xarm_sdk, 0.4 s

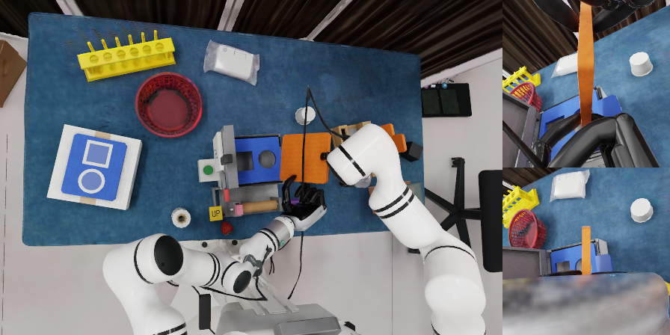R 423 -105 230, 41 42 -81, -3 -88 -47, 8, tips -8 101 110, -28 110 142, -26 72 85, -38 80 64, -56 81 57. L 384 -65 158, 87 21 -45, -3 -88 -48, 8, tips 19 99 104, 47 114 133, 41 79 83, 54 82 67, 68 86 54. Camera 348 258 949, 6 -25 -97, 0 -97 25
right.set_servo_cartesian([423.4, -104.9, 230.1, -149.6, -20.2, -13.4])
right.set_gripper_position(70)
right.move_thumb(-8.0, 101.1, 110.3)
right.move_index(-27.8, 109.6, 141.7)
right.move_middle(-25.9, 71.6, 85.4)
right.move_ring(-37.6, 79.9, 64.4)
right.move_little(-55.8, 81.0, 57.0)
left.set_servo_cartesian([383.8, -64.7, 157.7, -133.5, -49.0, -40.5])
left.set_gripper_position(69)
left.move_thumb(19.5, 98.9, 104.0)
left.move_index(46.6, 114.0, 133.2)
left.move_middle(40.5, 79.1, 83.0)
left.move_ring(53.7, 81.6, 66.8)
left.move_little(68.0, 85.5, 54.2)

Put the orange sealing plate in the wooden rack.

right.set_servo_cartesian([423.5, -104.7, 230.4, -149.5, -20.1, -13.4])
right.set_gripper_position(0)
left.set_servo_cartesian([383.6, -64.9, 157.6, -133.5, -49.0, -40.6])
left.set_gripper_position(290)
left.move_thumb(22.7, 96.1, 110.8)
left.move_index(47.8, 122.9, 136.1)
